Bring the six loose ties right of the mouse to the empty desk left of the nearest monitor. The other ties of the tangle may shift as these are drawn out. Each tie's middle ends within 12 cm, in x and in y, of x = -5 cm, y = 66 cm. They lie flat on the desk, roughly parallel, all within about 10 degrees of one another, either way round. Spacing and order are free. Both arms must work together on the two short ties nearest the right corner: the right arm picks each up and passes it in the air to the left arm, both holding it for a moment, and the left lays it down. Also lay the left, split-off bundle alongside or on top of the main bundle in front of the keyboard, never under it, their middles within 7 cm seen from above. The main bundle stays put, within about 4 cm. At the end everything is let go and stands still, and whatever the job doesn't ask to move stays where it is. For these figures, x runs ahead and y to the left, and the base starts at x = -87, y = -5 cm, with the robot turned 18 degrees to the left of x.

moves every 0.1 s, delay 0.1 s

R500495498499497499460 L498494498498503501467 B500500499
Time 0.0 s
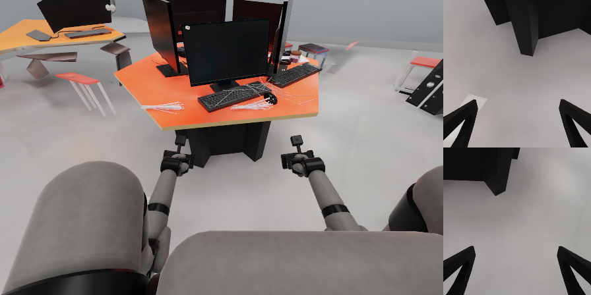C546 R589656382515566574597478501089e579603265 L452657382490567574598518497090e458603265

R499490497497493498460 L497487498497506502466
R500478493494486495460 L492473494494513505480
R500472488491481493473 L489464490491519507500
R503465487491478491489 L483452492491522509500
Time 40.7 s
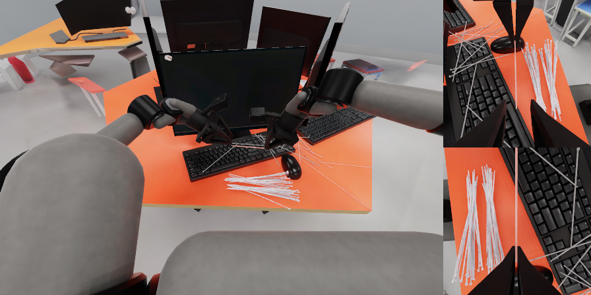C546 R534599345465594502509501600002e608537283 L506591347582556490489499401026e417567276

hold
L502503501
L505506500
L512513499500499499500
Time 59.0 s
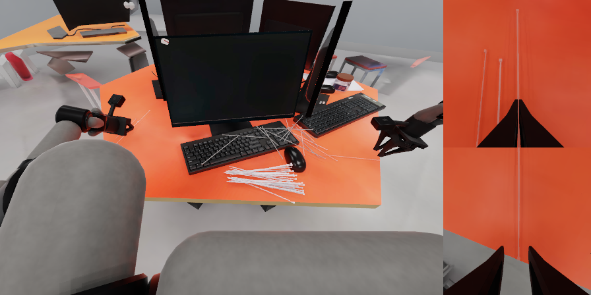C546 R632607343473596503515501599026e619531259 L407613390520569569596501471001e417568273

R502500501 L503513500
L503506501
L501505500
L502504500
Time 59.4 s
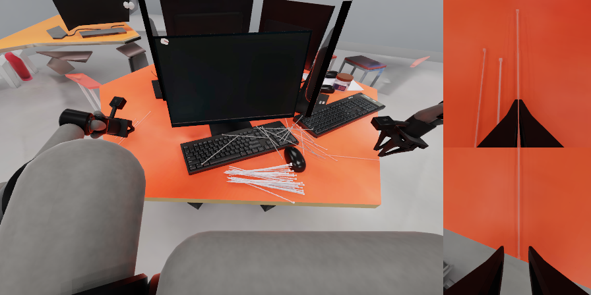C546 R632607344474596503515501599026e619531259 L407615390520570569596501471001e417569273

L503504500
L503504500
L503503500
L502502500
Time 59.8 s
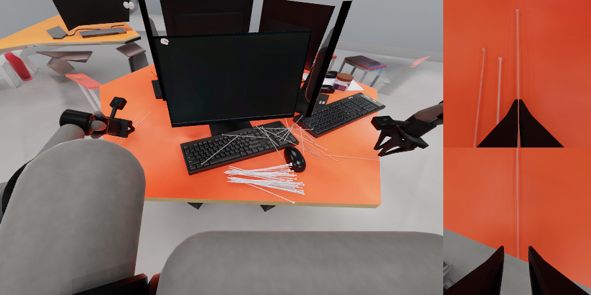C546 R632607344474596504515500599026e619531259 L407615390520570569596501471001e417569273

L502502500
L502502500
L502502500
L502502500
L502502500
L502502500
L501502500
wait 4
R500504500 L501501500500500500514
R499508501 L501501500500500500513
R498515501 L500501500500500500510
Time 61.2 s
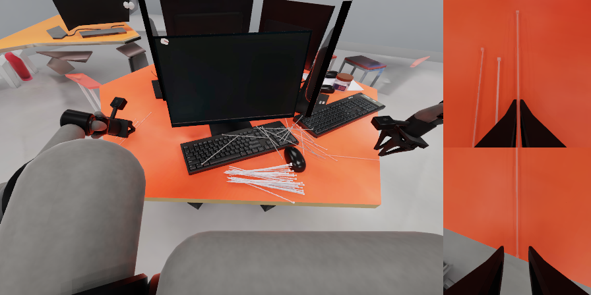C546 R632607344475597504515500599026e619532259 L407615390520570569596501471013e417569273

R497522501
R497524499
R497520499 L500500500
R498514500 L500495500
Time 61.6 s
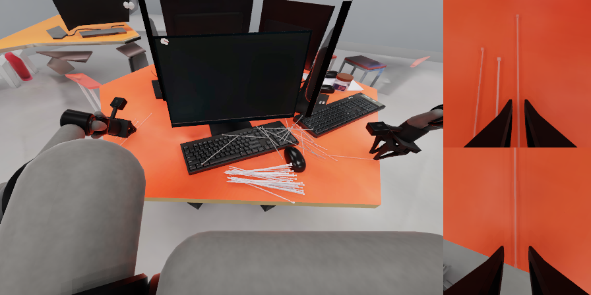C546 R632614344475597504515500599026e619534260 L407615390520570569596501471013e417569273

R499511500 L500491500
R499509500 L501483499
R499507500 L499476497
R499505499500500500474 L504470488500502500514
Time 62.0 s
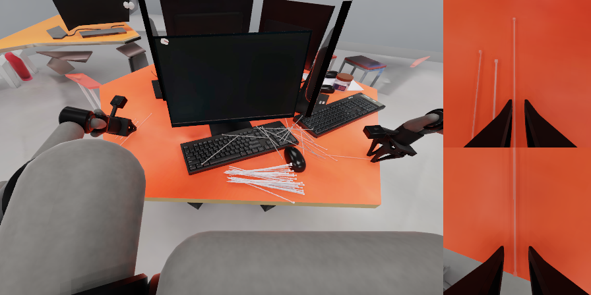C546 R632617344475597504515500599026e619536261 L408610390521570568595500470013e416568271

R499504500500500500474 L510470479500504500514
R499504499500500501487 L517476466500510500508
R499504498 L522485457499515499500
R499502498 L527494452497518499500
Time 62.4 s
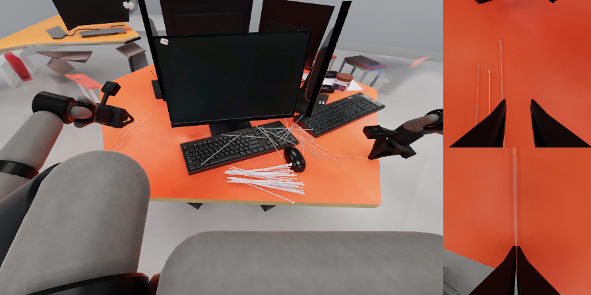C546 R632617345475597505515499599001e619536261 L415595379531567568591501458027e411566262

R498500498 L530498452497519499500
R497489498 L532500452498520499500
R495478499 L532500452498520499500
R486467498 L532500452498520499500
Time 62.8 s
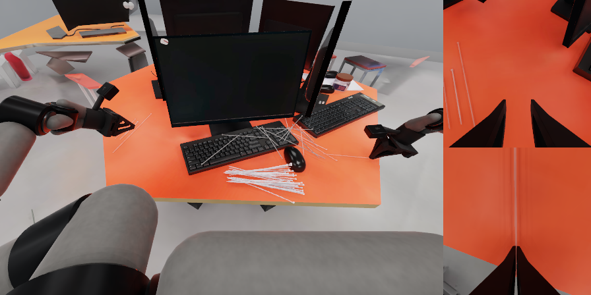C546 R631613344474597505515499599001e619533259 L426590360549567556575499434027e409567248

R478458498 L531497453499519499500
R462459498 L533497459500519498500
R453466496 L536497465500519498500
R443476495499499501500 L543497481500519499500
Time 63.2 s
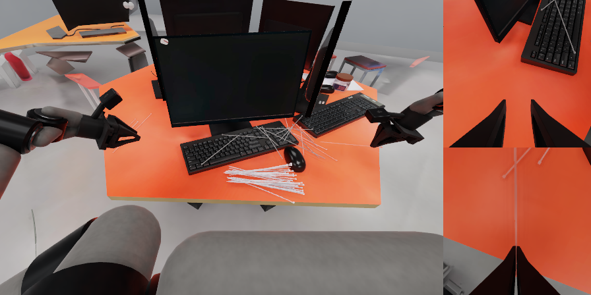C546 R618597344475597504515499599001e619523256 L440587343564565540554498416027e410571240

R439481497 L549495494500519499500
R437483496500499501500 L555495502500521499500
R437484496 L555490506502521500500
R436487497 L554491507502520500500
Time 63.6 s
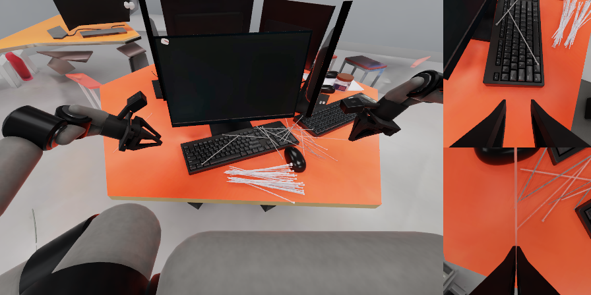C546 R594590343476597504514499599001e618519255 L460586342575564520528496404027e408564245

R433492497499498501500 L554490508503520500500
R432497496 L554490508503519500500
R432500496 L551488509503519501500
R432502495 L548486512503515502500e531387558
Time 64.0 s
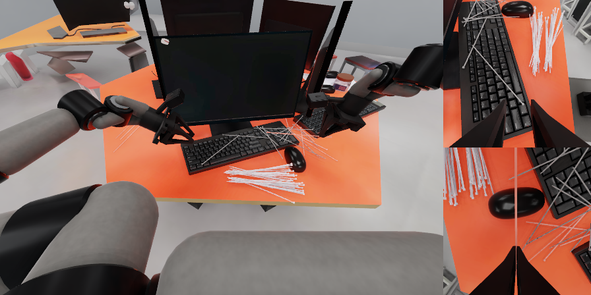C546 R569587343475597504514500599001e616524262 L481583342580560500501498400027e408541261

R431501496 L560495513502515502500e543419564
R434500496500497502500 L567511504497512501500e543451558
R438499496500497502500 L560514501496507501500e536474545
R457500497 L532510501497502501500
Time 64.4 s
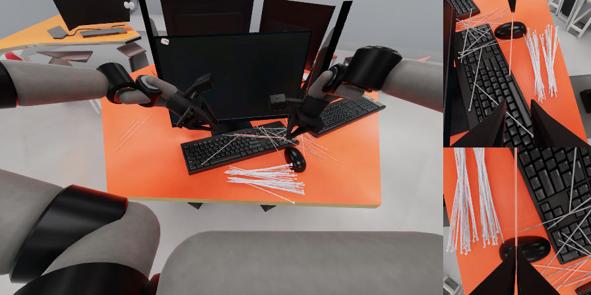C546 R544588342474597503512500599001e612532274 L503579345578562490486501401027e417516276

R473499498 L510506504
R491501501 L503503503
R497502500 L502501502
R499503499 L502500502
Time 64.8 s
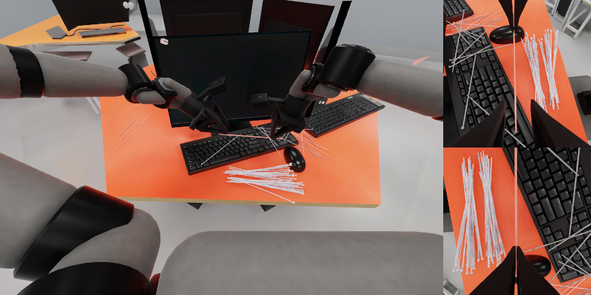C546 R537587343474596503511500599001e608534280 L504580345578562489487499401027e421514281

R500503499 L502500502
R500503499 L502500502
R500503498 L501501501
R500503498
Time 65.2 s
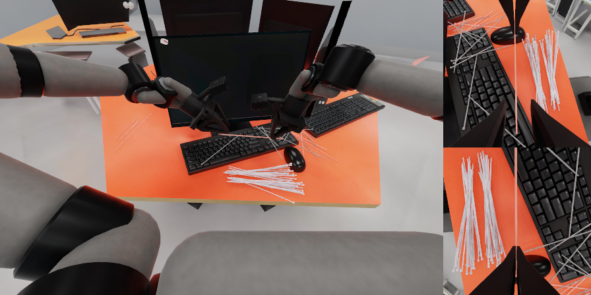C546 R537587343474596503511500599001e608534280 L505580346578562490488499401027e421514281

R500503498
R499503498
R499503498
R500502499
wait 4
R500502499
R500502499 L503504500
L506506500
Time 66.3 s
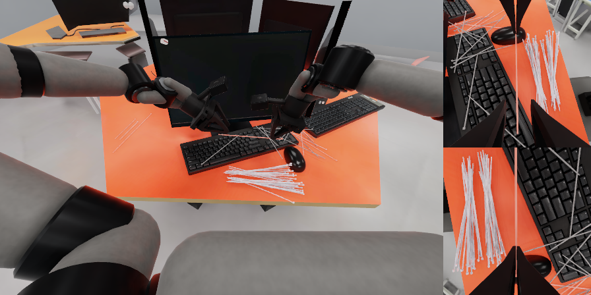C546 R538587342474596503511500599001e608534280 L505580346578562490488500401027e422514282

L512514499
L516519499500499501500
L515520498
L513517497
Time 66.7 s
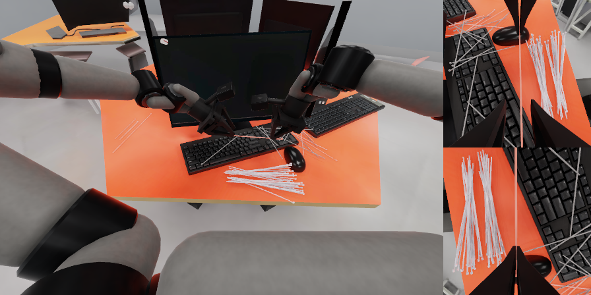C546 R538587342474596503511500599001e608534280 L510586346578562492489500401027e424515285

L507510497
L502505499
L500501500500499500474
L500501500500499500474
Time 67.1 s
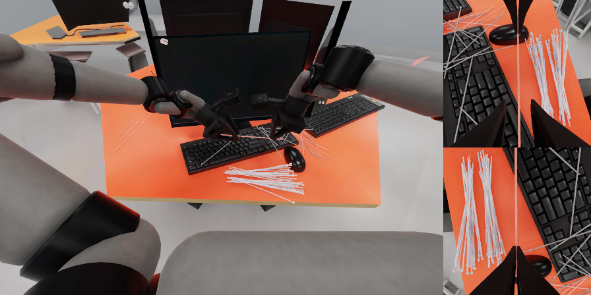C546 R538587342474596503511500599001e608534280 L512588346578562492489500401013e426515286

L500502499500500500487
hold
hold
hold
L500502499
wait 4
R499501500500500500527
R499501500500500500527
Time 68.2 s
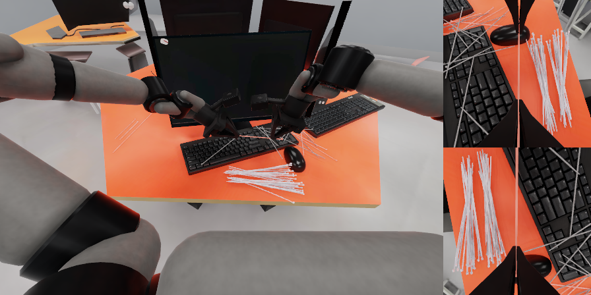C546 R538587342474596503511500599008e608534280 L512588346578562492490500401001e426515286

R500501500500500500519
hold
hold
hold
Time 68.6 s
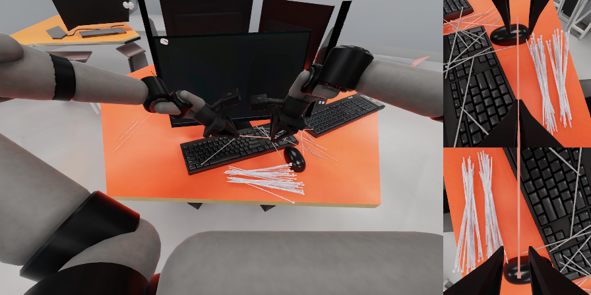C546 R537587342474596503511500599026e609533279 L512588346578562492490500401001e425516286

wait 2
R501500500
R513498500501501500500 L494500500
R524496499501502501500 L489500501
R541498503503508505500 L469499500
R551505505503513509500e524486457 L453499498
R558517510503517511500e520482457 L440499497500494499500
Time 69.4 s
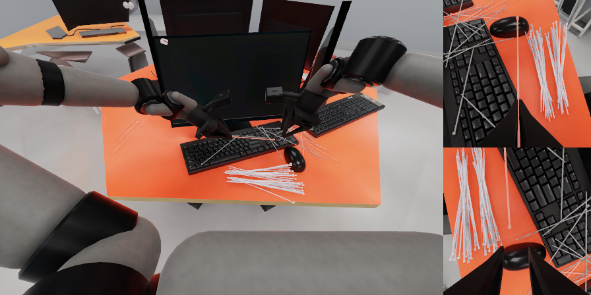C546 R550584344467594511520496598026e614530270 L501589346578563492490499400001e419519280

R559520517504520513500 L437500493501489499500
R559520522505521513500 L436501490501483498500
R557522520504520513500 L439498492502479498500
R556521521505519513500 L440493492504477498500e499660415
